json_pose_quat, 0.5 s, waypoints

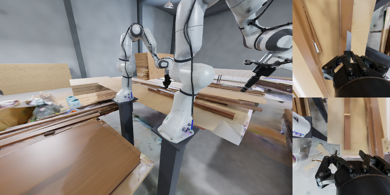R 367 -537 565, 2 34 -94, 100 -2 1, 87. L 409 104 439, -2 1 -100, -100 4 2, 24. Camera -492 -571 737, 61 71 -36, 76 -65 1
{"right": {"position": [0.367, -0.537, 0.565], "rotation": [0.118, -0.704, -0.689, -0.128], "gripper": 0.087}, "left": {"position": [0.409, 0.104, 0.439], "rotation": [0.004, 0.694, -0.720, -0.012], "gripper": 0.024}}

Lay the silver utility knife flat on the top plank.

{"left": {"position": [0.418, 0.094, 0.437], "rotation": [0.002, 0.694, -0.720, -0.002], "gripper": 0.000}}
